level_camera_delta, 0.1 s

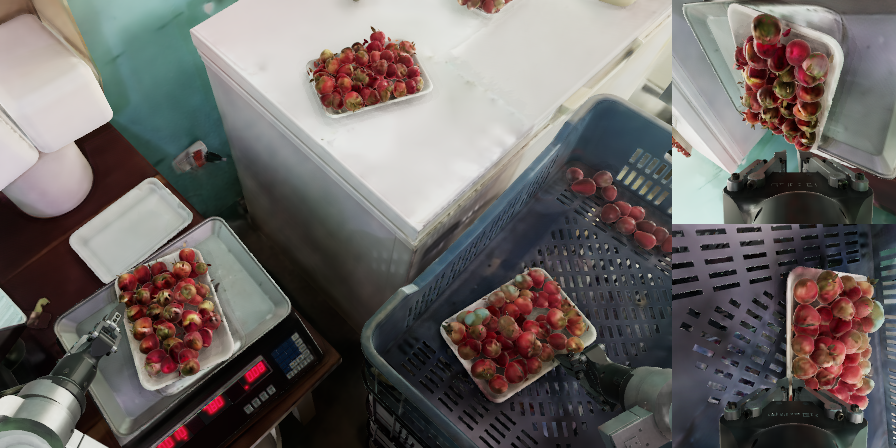R 343 836 206, -17 87 46, -45 -48 75, 4. L -330 780 267, 6 57 82, -74 57 -35, 14. Camera 979, 0 88 47, 100 0 0

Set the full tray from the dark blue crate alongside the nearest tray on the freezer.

R501499497500500500496 L500500500500500500499
